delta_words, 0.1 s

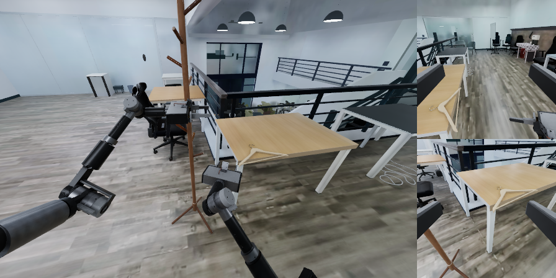R 96 492 524, 31 26 91, 95 0 -32, 82. L -7 236 593, 100 0 7, 7 1 -100, 82. Base. Head 0 32. Camera 1519, 0 54 84, 100 0 0

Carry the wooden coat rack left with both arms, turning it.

R close 1 L tipaway 0 open 1 B510502506
